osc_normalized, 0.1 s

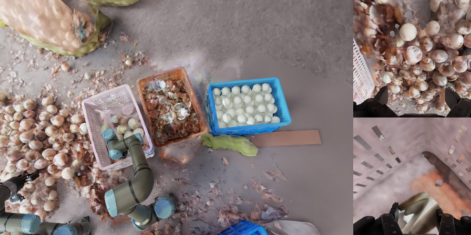R 419 -65 33, -32 3 -95, 49 86 -14, 54. L 374 360 419, 46 -1 -89, 0 100 -1, 88. Camera 110 -401 1612, 30 -9 -95, -25 -97 1

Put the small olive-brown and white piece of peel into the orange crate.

[0.008, 0.005, 0.039, -0.003, 0.002, 0.000, 0.68, 0.000, 0.000, 0.000, 0.000, 0.000, 0.000, -1.00]
